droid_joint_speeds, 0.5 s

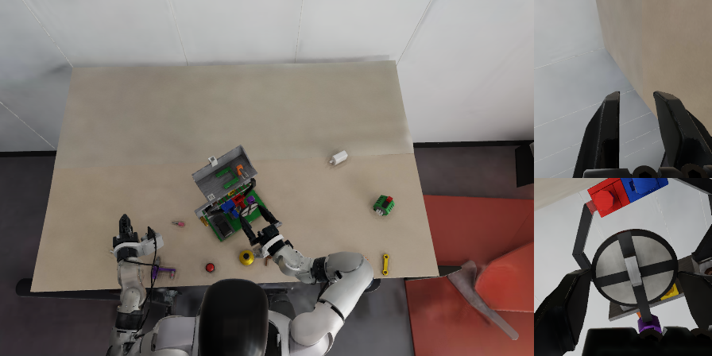R joints -74 -52 114 -22 -96 55 28, 312 5 142, 79 61 -3, -55 73 41, 63. L joints 16 46 18 -29 55 19 -33, 280 351 125, 88 33 -34, -38 7 -92, 24. Camera 26 -43 1092, 38 1 -92, 4 -100 1

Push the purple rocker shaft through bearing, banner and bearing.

[0.00, 0.00, 0.00, 0.00, 0.00, 0.00, 0.00, 0.72, -0.11, 0.35, -0.13, -0.39, 0.06, 0.32, -1.07, 0.69]
